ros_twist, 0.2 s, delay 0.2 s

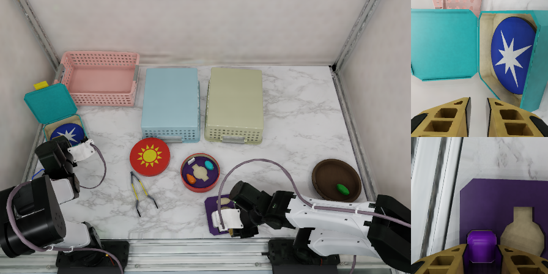R 79 -96 25, 3 45 -89, 98 17 11, 24. L 330 442 94, 84 35 -42, -39 -16 -91, 13. Camera -170 -2 969, 51 -2 -86, -1 -100 1

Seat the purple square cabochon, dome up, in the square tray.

right_twist: {linear: {x: -0.002, y: -0.008, z: 0.020}, angular: {x: 0.10, y: -0.06, z: 0.00}}
right_gripper: {position: 0.037}
left_twist: {linear: {x: 0.000, y: 0.000, z: 0.000}, angular: {x: 0.00, y: 0.00, z: 0.00}}
left_gripper: {position: 0.013}
